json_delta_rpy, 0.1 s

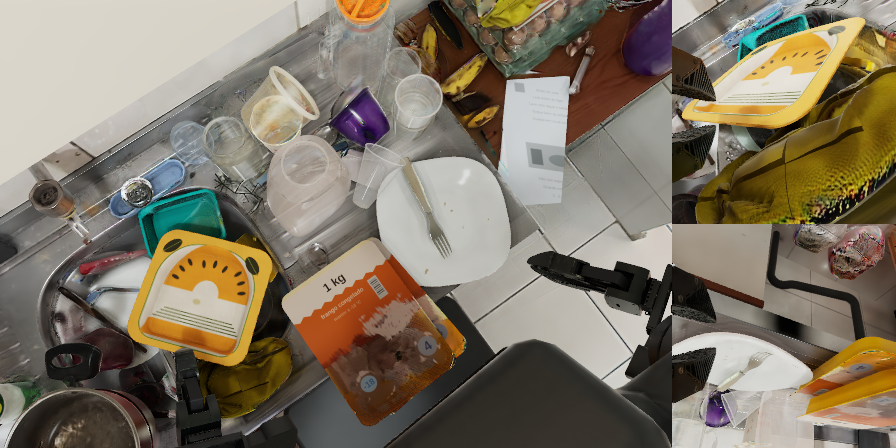R 120 -300 59, 73 44 -53, 45 28 85, 25. L 322 259 47, 74 -5 -67, -55 53 -65, 24. Camera 217 30 970, 15 -11 -98, -57 -82 0

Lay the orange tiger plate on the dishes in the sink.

{"left": {"position": {"x": 1.0, "y": 1.0, "z": -2.4}, "rotation": {"roll": 1.1, "pitch": 0.1, "yaw": -0.2}, "grip": 0.24}}
